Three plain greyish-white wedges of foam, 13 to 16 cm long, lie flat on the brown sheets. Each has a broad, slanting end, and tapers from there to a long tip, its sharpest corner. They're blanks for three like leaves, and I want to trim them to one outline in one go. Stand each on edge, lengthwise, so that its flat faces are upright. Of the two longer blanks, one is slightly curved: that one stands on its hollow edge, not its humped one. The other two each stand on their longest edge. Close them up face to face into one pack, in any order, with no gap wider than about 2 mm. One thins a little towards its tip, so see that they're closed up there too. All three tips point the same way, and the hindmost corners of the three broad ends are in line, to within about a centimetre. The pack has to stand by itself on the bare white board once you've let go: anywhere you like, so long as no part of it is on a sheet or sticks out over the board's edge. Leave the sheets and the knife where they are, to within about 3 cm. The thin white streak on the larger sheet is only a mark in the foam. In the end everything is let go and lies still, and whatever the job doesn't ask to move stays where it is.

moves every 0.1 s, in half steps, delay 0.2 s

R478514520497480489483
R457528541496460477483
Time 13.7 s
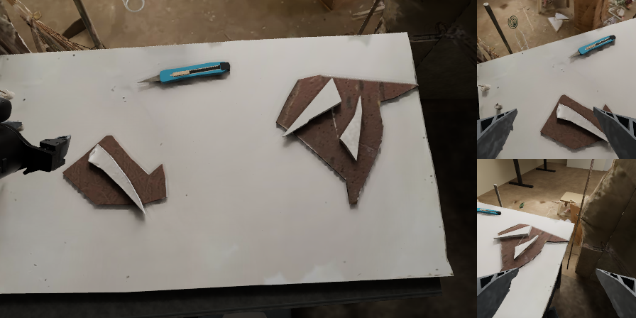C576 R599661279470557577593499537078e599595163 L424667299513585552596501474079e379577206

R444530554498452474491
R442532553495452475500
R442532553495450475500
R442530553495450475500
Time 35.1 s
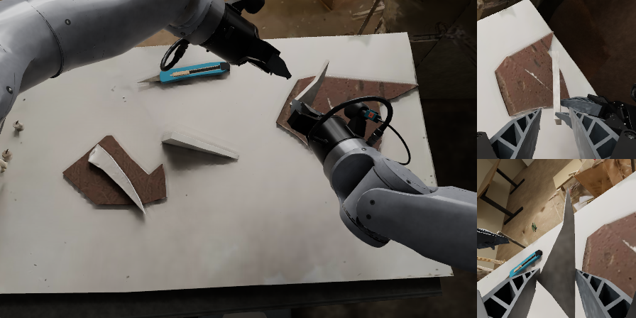C576 R521685318468557576576563485034e607616239 L515674325570568480549433444029e434592281

R494502494
R500500500
hold
hold
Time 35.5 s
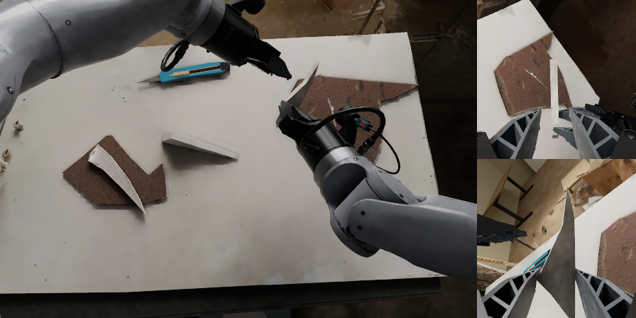C576 R519684317466553577573567486034e606618239 L516674324570568480549433444029e435592281

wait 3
L504506497
L510514494
L519522490500498500500
L527528488
L528528486
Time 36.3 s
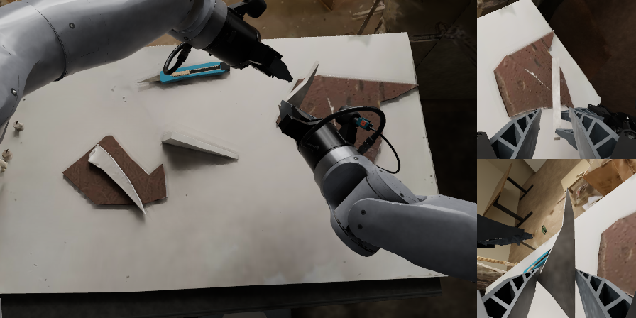C576 R519684317466553577573567486034e606618239 L517677324570569481550434444029e436593281

L526524489
L516516495
L511510497
L506504501
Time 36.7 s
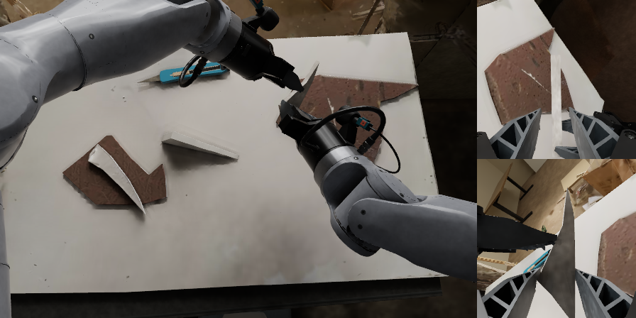C576 R519684317466553577573567486034e606618239 L522682321570568481549433444029e438596281

hold
hold
hold
hold
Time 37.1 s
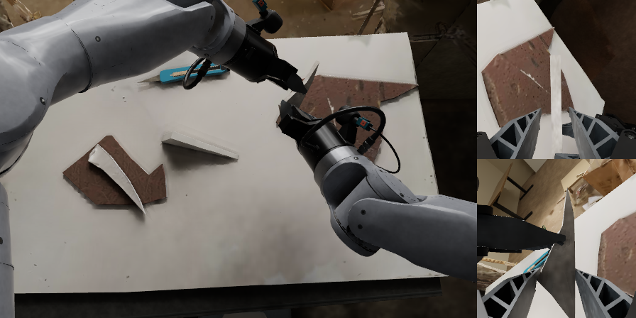C576 R519684317466553577573567486034e606618239 L523683322570569481550434444029e439597281

L500500500500498500492
L500500500500498500492
L498500499500500500484
L500500500500500500486
L500500500500500500489
L500500500500500500492
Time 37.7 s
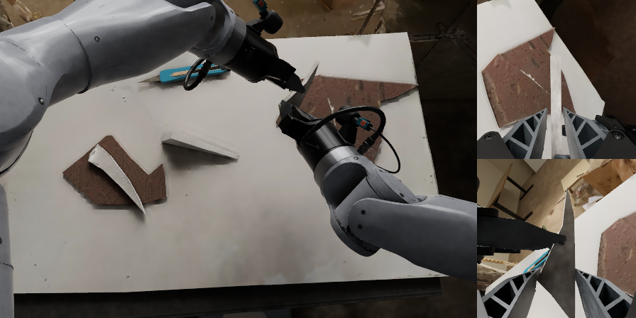C576 R519684317466553577573567486034e606618239 L523683321570569481550433445010e439597281

L500500500500500500493
L500500500500500500495
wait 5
R500500500500500500517
R500500500500500500517
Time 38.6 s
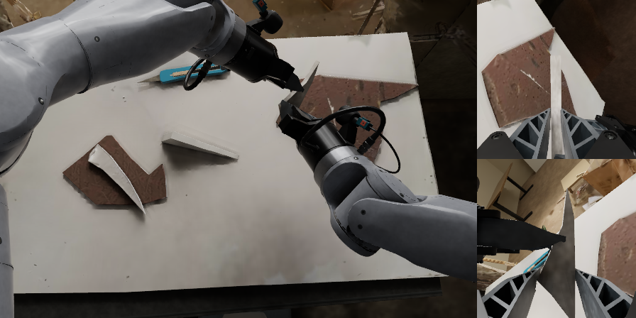C576 R519684317466553577573567486034e606617239 L523683321570569481550433445009e439597281

R504494489500500500510
R509488480
R528480465 L496498500502502501491
R544474453 L494498499503504504491
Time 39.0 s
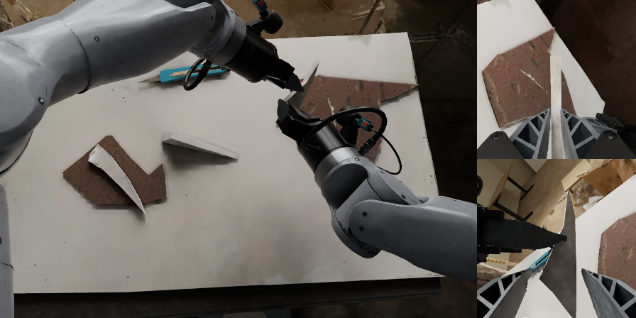C576 R519682316466553577573567487049e608615237 L523683321570569481550433445009e439597281

R567478457 L474492497510518510491
R581482464 L458486493516528516491
R571492475 L450484496521534520491
R551496482 L444486495522540523491
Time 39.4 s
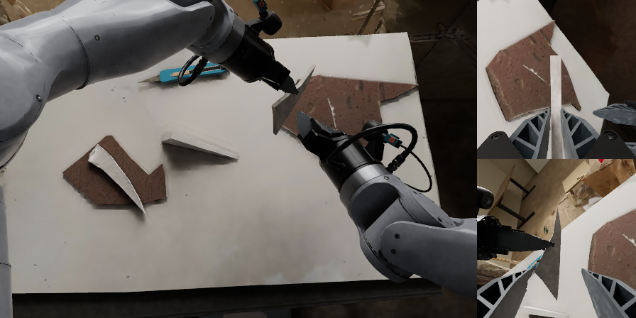C576 R530676308465552577573568487049e614607229 L518682320563574478547441435009e439593282

R525500488 L441498495523540524491
R510504494 L442508494525540525491
R500504496 L441516491522540526491
R500504496 L443516492522542526491
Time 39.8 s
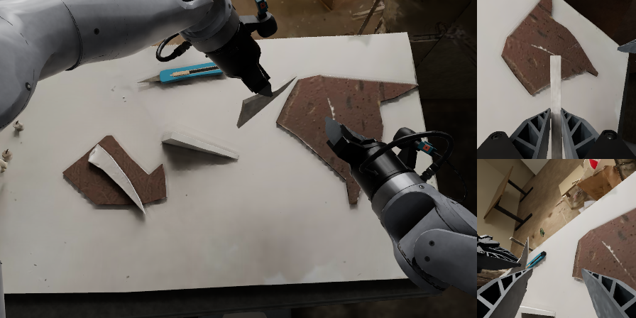C576 R536675306466553578573567487049e617601223 L506682319542588477534461414009e440584282

R500504496 L441518491523542524491
R499504497 L441518491522540523491
R499504497 L439526490521540525491
R499504497 L441534491522540526491
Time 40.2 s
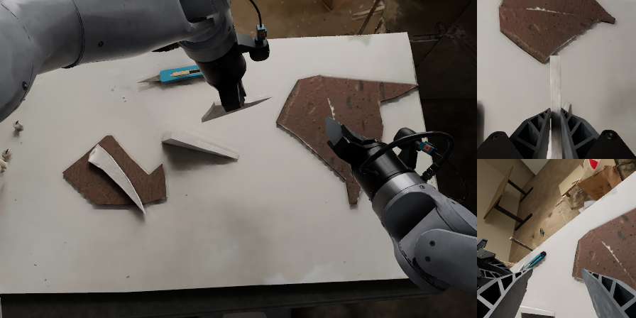C576 R537675306466553578573567487049e617601223 L493687317519597483510481402009e443577282

R499504497 L442544489523540524491
R499504497 L442552489522540523491
R499504497 L457542488515530519491
L472528489508520514491
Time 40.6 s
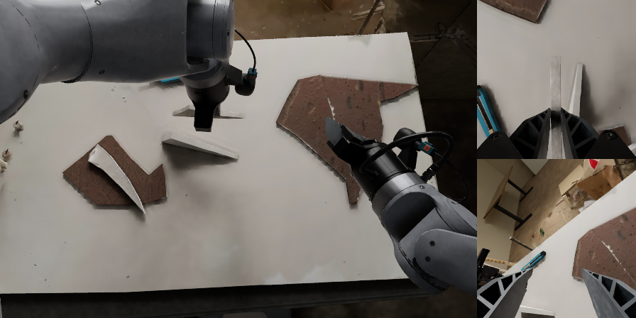C576 R536675306466553578573567486049e617601223 L481696316498600498483498401009e445574281

L485514494503510506491
L493506496
hold
hold
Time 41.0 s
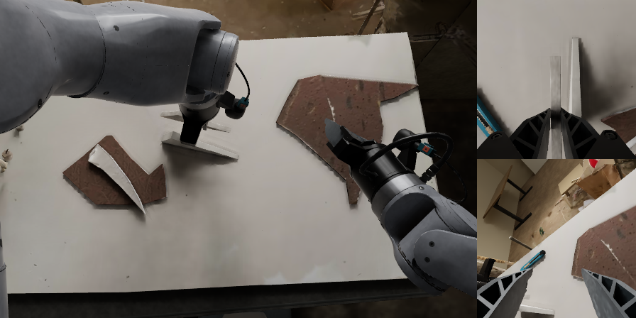C576 R536676306466554577573567486049e617601223 L478699315493600502475500403009e447574282

L497510501
L497518501
L499534502
L501546503
L500550500
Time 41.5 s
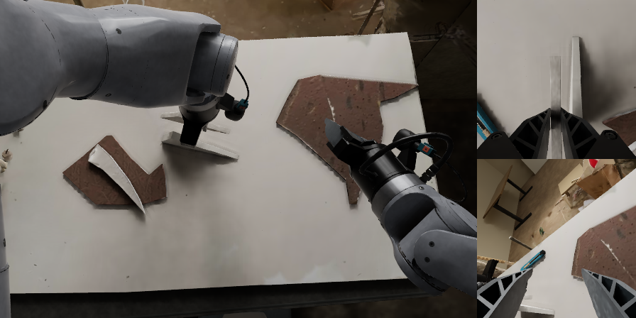C576 R536676306466553577573567486049e617601223 L478703315493600502474500403009e448577282

L499548497
L498536499
L498526499
L499514502
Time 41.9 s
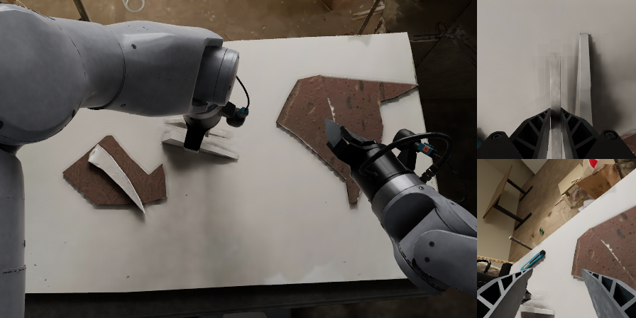C576 R536676306466553577573567486049e617601223 L478712315493600502474500403009e449584283

L500508500
L499504502
hold
hold
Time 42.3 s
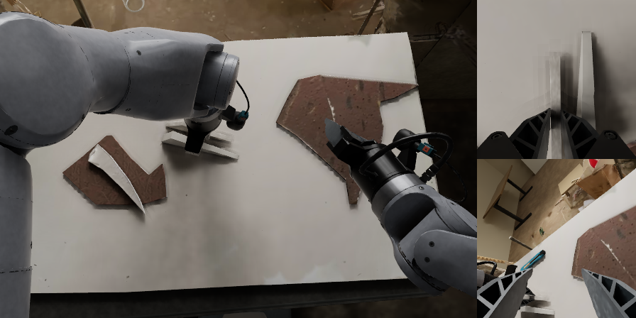C576 R536676306466553577573567486049e617601223 L478714315493600502474500403009e450586283

hold
hold
L500500500500502500514
L500500500500502500507
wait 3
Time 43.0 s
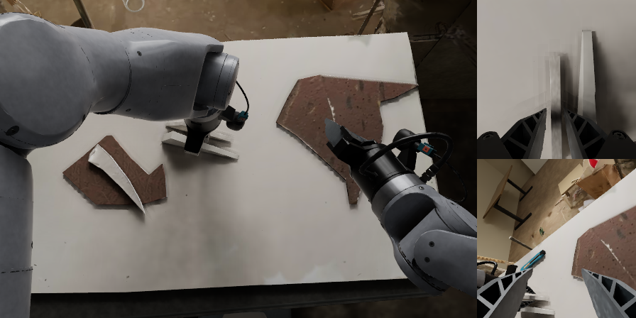C576 R536676306466553577573567486049e617601223 L478714315493600502474500404016e450586283

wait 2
L500490500
L500480500
L501460503
L501444503
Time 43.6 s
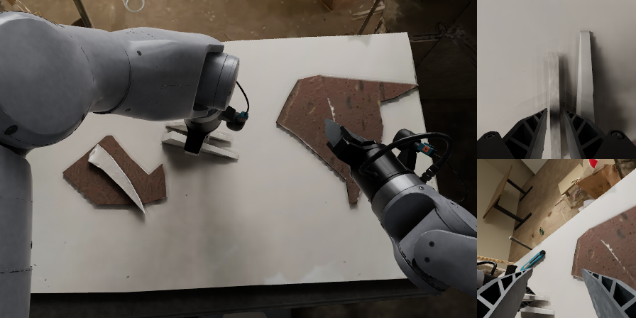C576 R536676306466553577573567486049e617601223 L478713315493600502473500404016e450584283

L500448504
L500462504
L500480500
L502492501
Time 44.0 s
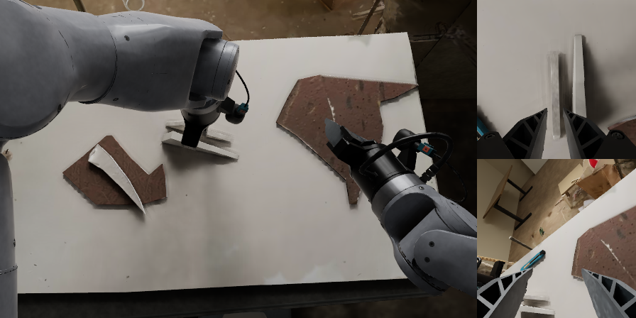C576 R536676306466553577573567486049e617601223 L478703315493600502473500404016e448578282

hold
hold
hold
L489488499501500498536
L478476495499504497536
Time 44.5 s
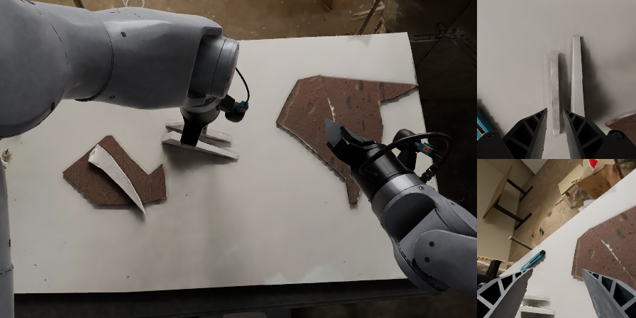C576 R536676306466553577573567486049e617601223 L478703315493600502473500404016e447575282

L455454491499510497522
L439436487497514496500
L421440482498518495500
L412454482498520495500
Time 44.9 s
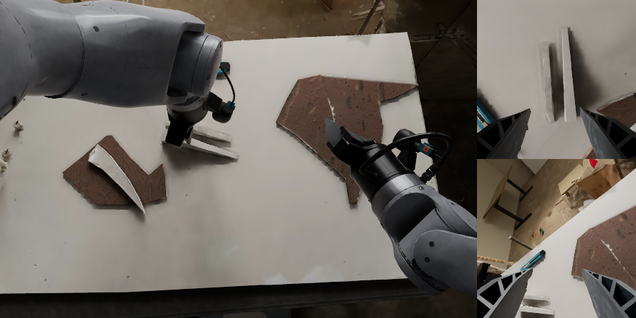C576 R536676306466553577573567486049e617601223 L470694313495600501466499406051e440569279

L402474474497522494500
L396484473497524494500
L396502473497522494500
L401514476497520494500e433506473
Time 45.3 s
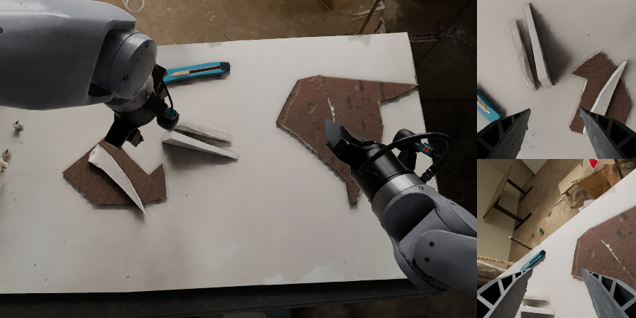C576 R536676306466553577573567486049e617601223 L451688308500600499449500414051e428560273

L413536476496518495500e442526485
L426554478496514495500
L447548480496510495500
L460534485496506498500
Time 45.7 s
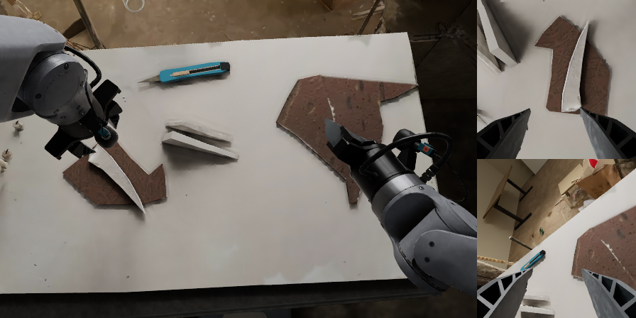C576 R536676306466553577573567486049e617601223 L434694304504600497436500423051e418561270

L482518495
L493508496
hold
hold
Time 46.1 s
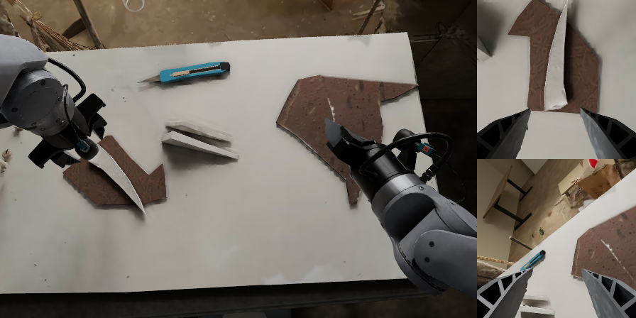C576 R536676306466553577573567486049e617601223 L429699303505600495434500425051e415566270

hold
L501514498
L502526496
L505546496
L506562497
L506560494
